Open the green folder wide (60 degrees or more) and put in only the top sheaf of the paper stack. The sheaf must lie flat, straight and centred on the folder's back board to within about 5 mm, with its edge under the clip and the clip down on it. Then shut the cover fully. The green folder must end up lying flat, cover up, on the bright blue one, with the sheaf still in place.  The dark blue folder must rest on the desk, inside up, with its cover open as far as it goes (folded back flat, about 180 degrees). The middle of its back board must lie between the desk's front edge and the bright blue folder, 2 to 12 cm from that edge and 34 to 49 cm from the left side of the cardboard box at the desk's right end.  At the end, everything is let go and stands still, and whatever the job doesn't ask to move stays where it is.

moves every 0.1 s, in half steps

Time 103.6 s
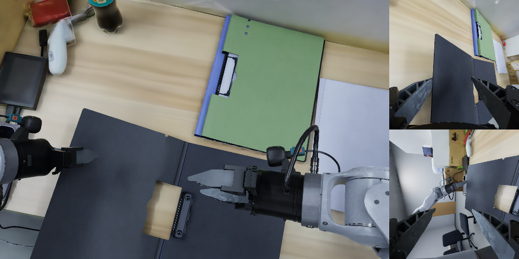C570 R503653282405527515526596494075e607622208 L449695304557577528582446481075e377597235

R502504500 L484562497499502510500e506540504
R502504500 L486554495499500508500
Re509484507 L488546497499500508500
Re509482509 L490540499500500506500
R504502502 L484526501
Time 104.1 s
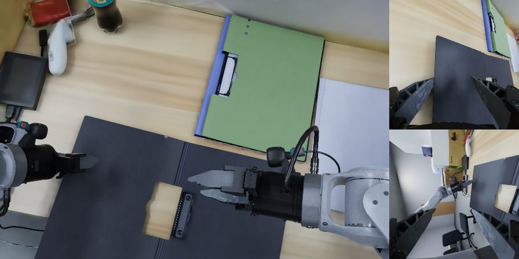C570 R503653282405527515526596494075e608620209 L445706304552581528585452480075e379603236

L478516500
L474478504
L474448502
L482426507
L492422505
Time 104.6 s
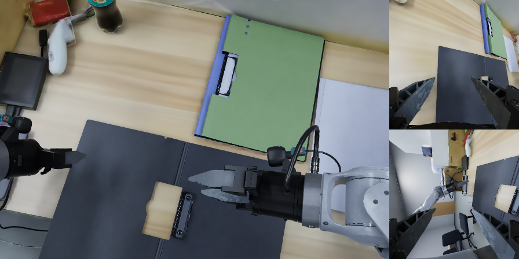C570 R503653282405527515527596494075e608620209 L441697305552581528585452480075e377597234

Re507486508 L498442502
Re509484509 L498462502
L498484498
L498494500
hold
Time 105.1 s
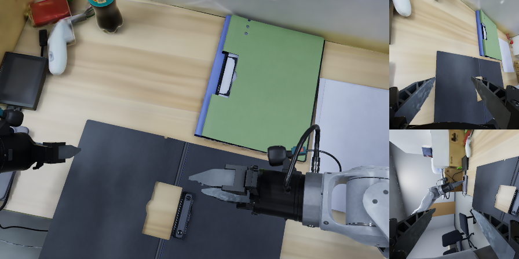C570 R504653282405527515527596494075e609618210 L440690305552581528586452480075e376593231

hold
hold
hold
hold
hold
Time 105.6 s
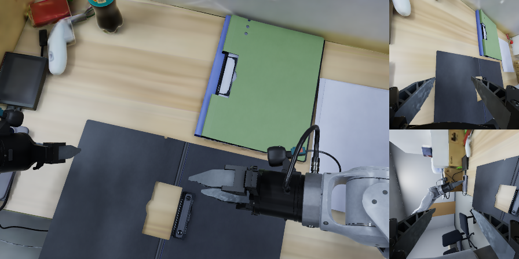C570 R503653282405527515526596494075e609618210 L440690305552581528586452480075e376593231

hold
hold
hold
hold
hold
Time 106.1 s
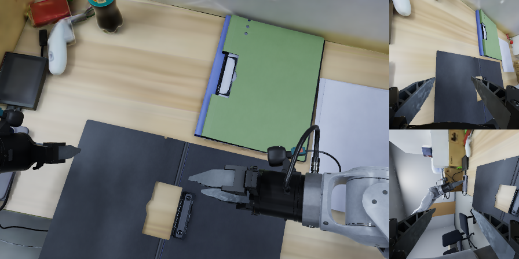C570 R503653282405527515526596494075e609618210 L440690305552581528586452480075e376593231

hold
hold
hold
hold
hold
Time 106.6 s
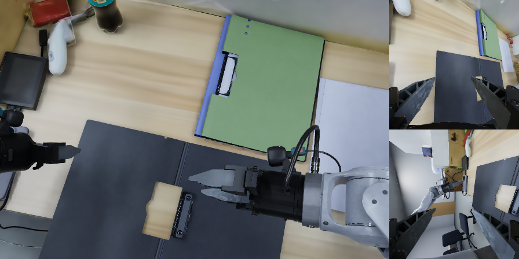C570 R503653282405527515526596494075e609618210 L440690305552581528586452480075e376593231

done
